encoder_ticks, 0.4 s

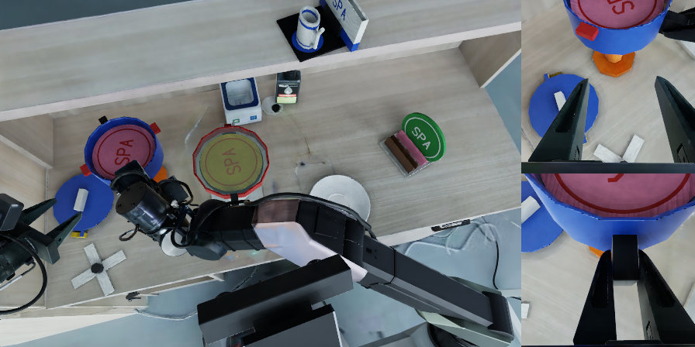R joints 59 147 -119 -4 -41 9, 418 145 157, 79 26 -55, 31 -95 -1, 16. L joints 9 92 -43 -22 -46 33, 392 278 222, 62 -61 -50, -71 -70 -1, 50. Camera 140 0 792, 34 -12 -93, -32 -95 0
2716,3717,693,2007,1581,2151,16,2155,3096,1558,1794,1523,2420,50

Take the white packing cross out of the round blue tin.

2707,3762,768,1883,1588,2140,0,2155,3096,1558,1794,1523,2420,51
